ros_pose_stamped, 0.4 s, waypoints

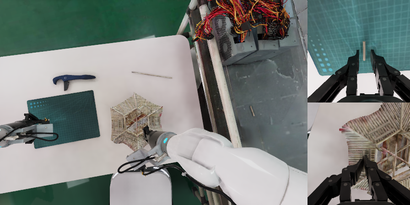R 365 -21 140, -5 22 -97, 83 55 9, 3. L 418 437 21, 10 4 -99, -99 -1 -10, 20. Camera 452 1 865, 7 -7 -100, -1 -100 7
right_pose: {position: {x: 0.3655, y: -0.0215, z: 0.1403}, orientation: {x: -0.464, y: -0.878, z: -0.089, w: 0.073}}
right_gripper: {position: 0.0034}
left_pose: {position: {x: 0.4181, y: 0.4373, z: 0.0214}, orientation: {x: -0.711, y: 0.701, z: -0.022, w: 0.050}}
left_gripper: {position: 0.0197}

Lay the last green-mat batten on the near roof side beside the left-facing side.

right_pose: {position: {x: 0.3673, y: -0.0229, z: 0.1383}, orientation: {x: -0.467, y: -0.876, z: -0.089, w: 0.072}}
right_gripper: {position: 0.0013}
left_pose: {position: {x: 0.4189, y: 0.4366, z: 0.0187}, orientation: {x: -0.711, y: 0.701, z: -0.023, w: 0.051}}
left_gripper: {position: 0.0201}
